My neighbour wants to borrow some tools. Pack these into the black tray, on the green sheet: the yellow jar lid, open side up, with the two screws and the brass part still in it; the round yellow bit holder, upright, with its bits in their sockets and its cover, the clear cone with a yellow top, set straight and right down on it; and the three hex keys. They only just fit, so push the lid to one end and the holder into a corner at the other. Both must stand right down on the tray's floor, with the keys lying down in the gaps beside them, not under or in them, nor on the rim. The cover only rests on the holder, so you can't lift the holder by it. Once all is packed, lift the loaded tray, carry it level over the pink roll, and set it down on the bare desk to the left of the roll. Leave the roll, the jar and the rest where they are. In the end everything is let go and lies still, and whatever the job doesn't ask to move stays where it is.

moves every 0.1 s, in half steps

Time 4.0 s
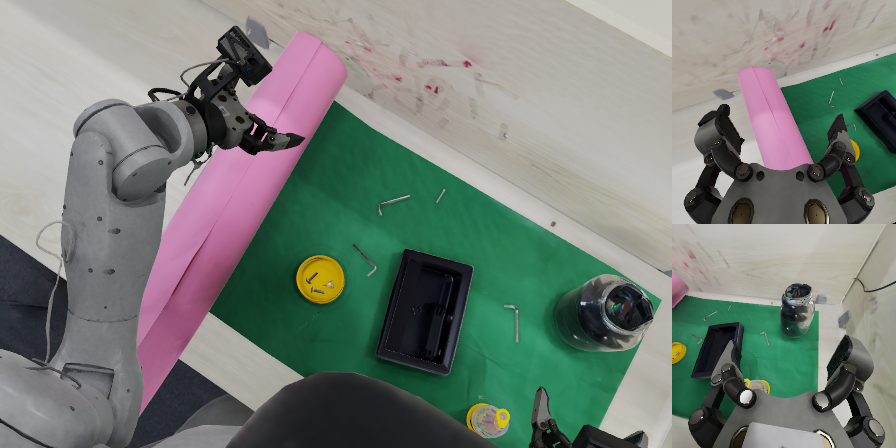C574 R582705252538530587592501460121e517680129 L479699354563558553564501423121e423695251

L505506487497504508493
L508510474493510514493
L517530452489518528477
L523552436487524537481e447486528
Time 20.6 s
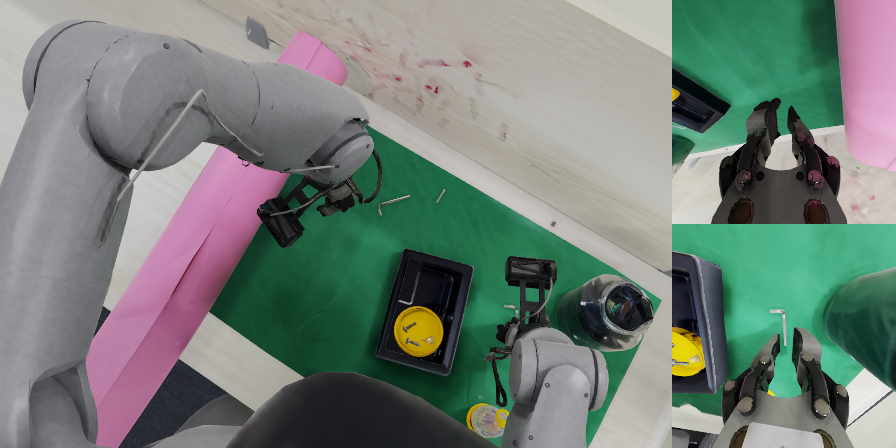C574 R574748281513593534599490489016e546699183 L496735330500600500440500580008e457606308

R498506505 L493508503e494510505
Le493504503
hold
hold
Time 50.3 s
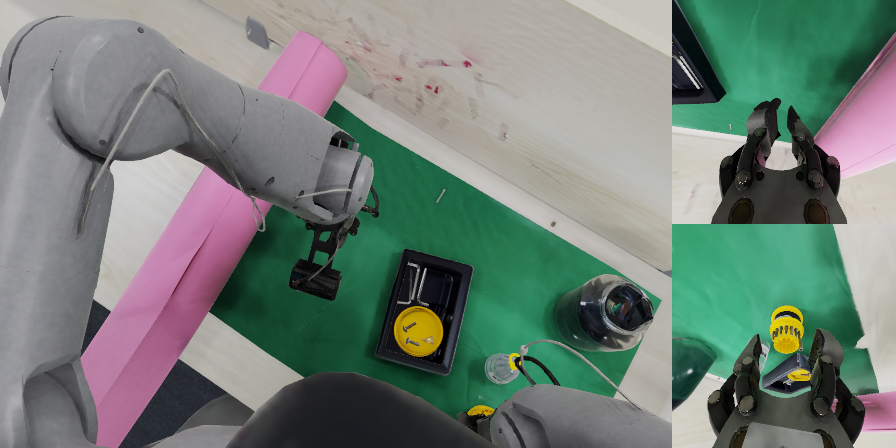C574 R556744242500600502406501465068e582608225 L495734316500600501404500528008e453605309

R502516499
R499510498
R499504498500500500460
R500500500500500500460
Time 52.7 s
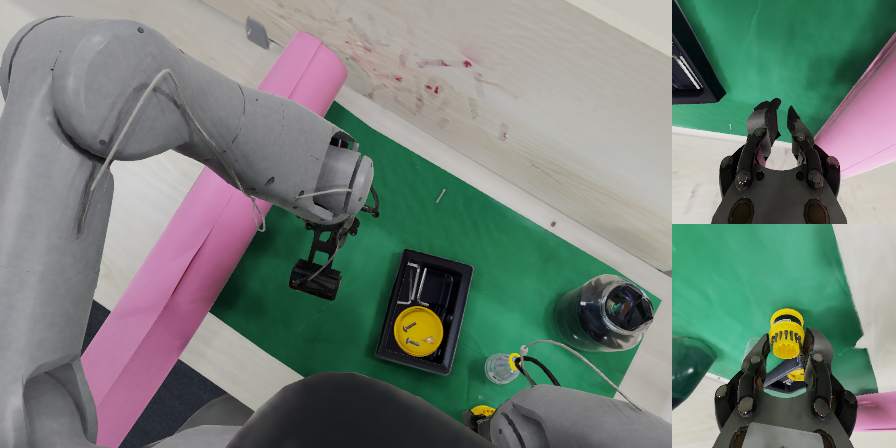C574 R556743242500600502406501465044e582607224 L495734316500600501404500528008e453605309

R494462507500504500490
R484448527500512500490
R477442544500520500490
R464462579502528499490
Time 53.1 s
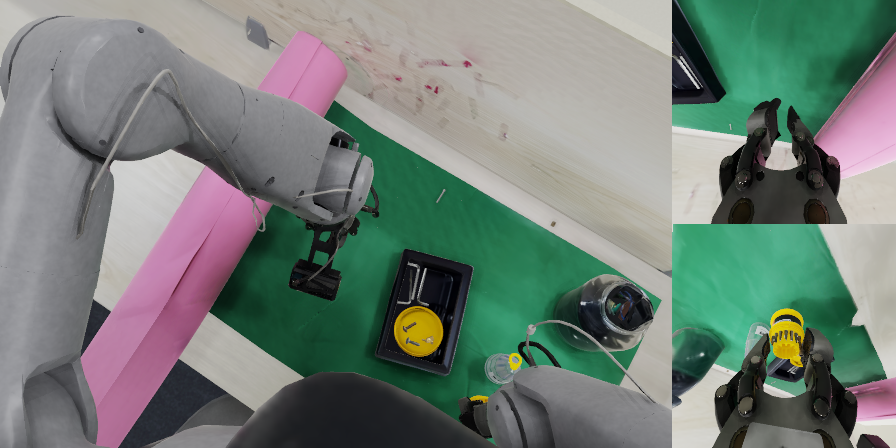C574 R553733248500600500403500477044e581602223 L495734316500600501404500528008e453605309

R459486599504534498490
R456500612503536501490
R460506612500534500490
R472506618501532497490
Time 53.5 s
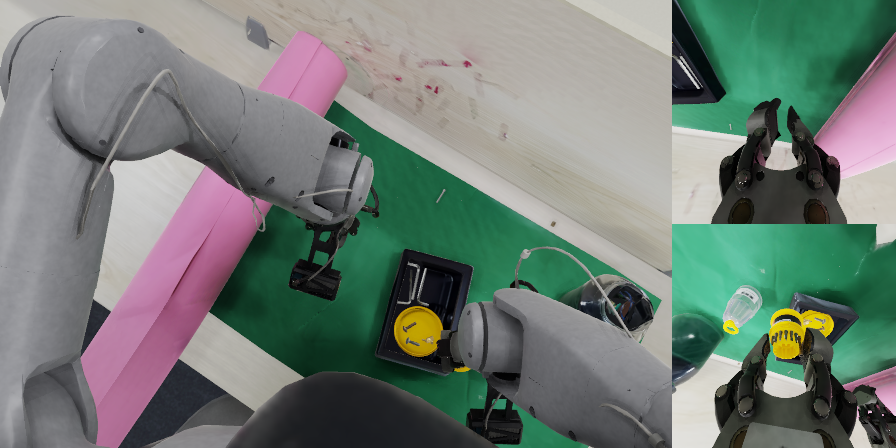C574 R546732271501600501400501503044e576608230 L495734316500600501404500528008e453605309

R476506618500530496490
R483506612500528496490
R485508609501524497490e453558540
R490512578501518497490e465552528
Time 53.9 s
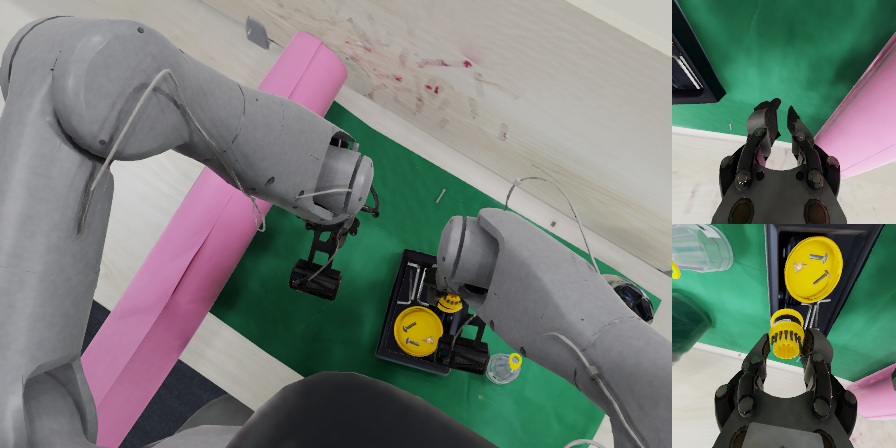C574 R543733293504600500403504523044e567617238 L495734316500600501404500528008e453605309

R493516550501512497490
R493514519
R495508504
R499504498
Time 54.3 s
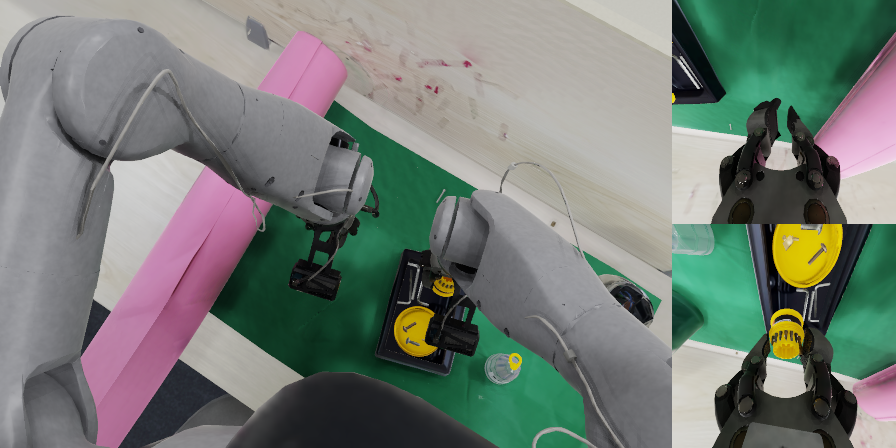C574 R542734297504600500404504526044e564621240 L495734316500600501404500528008e453605309

hold
R501504497
R501504497
hold
